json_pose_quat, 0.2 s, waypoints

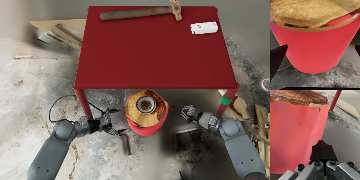R 547 -133 154, 47 82 -32, 87 -37 32, 0. L 463 111 157, 37 -85 -38, -92 -40 1, 101. Camera 124 41 1173, 45 2 -89, 5 -100 0
{"right": {"position": [0.547, -0.133, 0.154], "rotation": [0.204, -0.623, -0.523, -0.546], "gripper": 0.000}, "left": {"position": [0.463, 0.111, 0.157], "rotation": [0.307, 0.696, -0.452, 0.466], "gripper": 0.101}}

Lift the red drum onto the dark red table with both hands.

{"right": {"position": [0.558, -0.117, 0.145], "rotation": [0.202, -0.623, -0.523, -0.546]}, "left": {"position": [0.474, 0.100, 0.146], "rotation": [0.306, 0.696, -0.452, 0.466]}}
